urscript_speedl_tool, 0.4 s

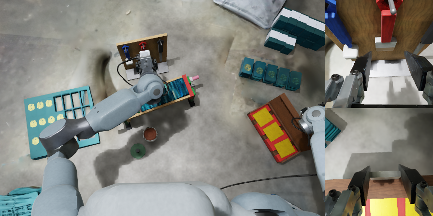R 653 1139 224, 37 91 20, 48 0 -88, 40. L -78 1086 486, -13 71 69, 98 0 19, 45. Camera 1329, 0 97 23, 100 0 0

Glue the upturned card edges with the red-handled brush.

speedl(in_tool([0.000, 0.000, 0.000, 0.00, 0.00, 0.00]), a=5) # right
rq_move(171) # right
speedl(in_tool([0.017, 0.004, 0.023, 0.05, 0.02, -0.04]), a=5) # left
rq_move(143) # left
